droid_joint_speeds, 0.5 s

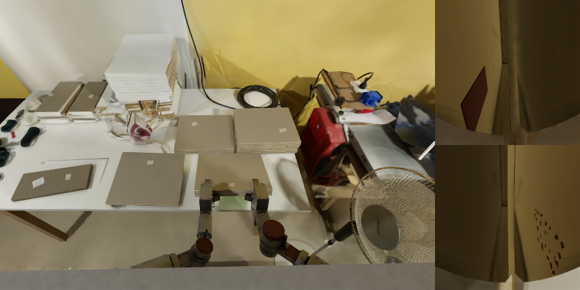R joints 112 -85 -146 -70 -53 48 -2, 518 -162 95, 95 -1 -32, 32 0 95, 38. L joints -89 -105 148 -50 94 57 -21, 521 51 95, 94 -2 -33, -33 0 -94, 38. Torso joints 359. Base. Head 0 50. Camera 58 3 925, 65 0 -76, -2 -100 -1

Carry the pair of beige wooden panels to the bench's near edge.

[-0.02, -0.06, -0.04, 0.20, -0.34, -0.03, 0.33, 1.00, -0.06, -0.04, 0.04, 0.31, 0.19, 0.11, -0.33, 0.99, 0.000, 0.000, 0.000, 0.000, 0.00, 0.00]
